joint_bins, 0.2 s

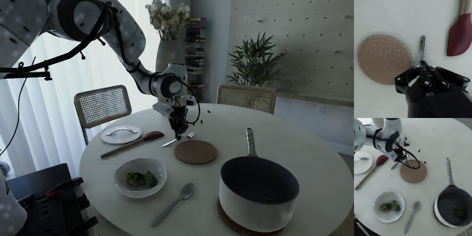R joints 8 46 5 -93 -6 139 15, 671 144 22, -1 0 -100, 1 100 0, 8. Camera 173 -576 487, 52 76 -39, 82 -57 -1

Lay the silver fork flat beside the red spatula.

128 128 128 128 128 128 128 0
